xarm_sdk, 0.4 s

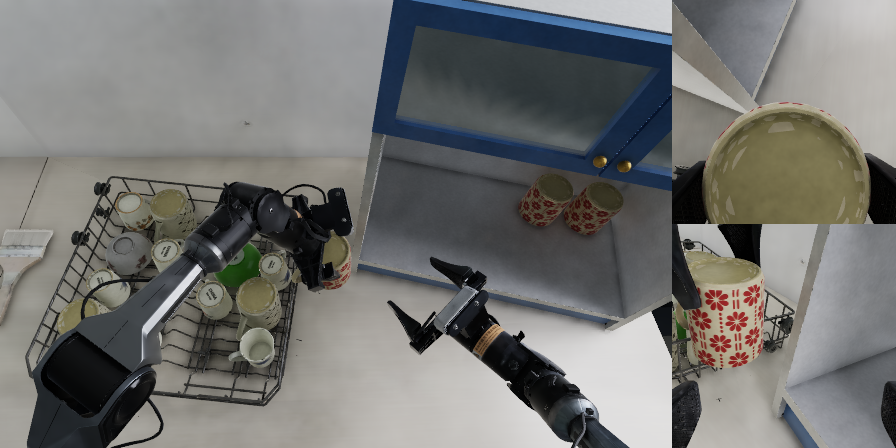R 286 -183 210, 77 59 -24, 64 -75 18, 99. L 355 -38 206, 12 -47 -87, -99 -14 -6, 79. Camera 11 -2 871, 52 -7 -85, -6 -100 4
right.set_servo_cartesian([286.2, -182.7, 209.6, 143.3, -72.3, 75.9])
right.set_gripper_position(845)
left.set_servo_cartesian([354.8, -38.0, 205.9, -175.8, -29.1, -84.3])
left.set_gripper_position(677)

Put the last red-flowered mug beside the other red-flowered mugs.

right.set_servo_cartesian([261.0, -161.7, 194.5, 147.0, -68.9, 78.7])
right.set_gripper_position(850)
left.set_servo_cartesian([329.3, -59.7, 217.8, -172.3, -32.3, -95.1])
left.set_gripper_position(546)
